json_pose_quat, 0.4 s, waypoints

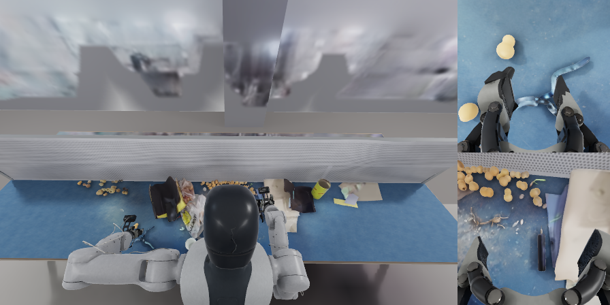R 453 -231 205, 81 14 -57, 16 -99 -2, 121. L 278 611 61, 54 8 -84, 10 -99 -3, 48. Camera -107 -5 1295, 67 0 -75, 1 -100 0
{"right": {"position": [0.453, -0.231, 0.205], "rotation": [0.047, -0.884, -0.066, -0.459], "gripper": 0.121}, "left": {"position": [0.278, 0.611, 0.061], "rotation": [0.028, -0.958, -0.045, -0.283], "gripper": 0.048}}

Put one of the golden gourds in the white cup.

{"left": {"position": [0.322, 0.660, 0.061], "rotation": [-0.017, -0.963, 0.081, -0.257], "gripper": 0.049}}
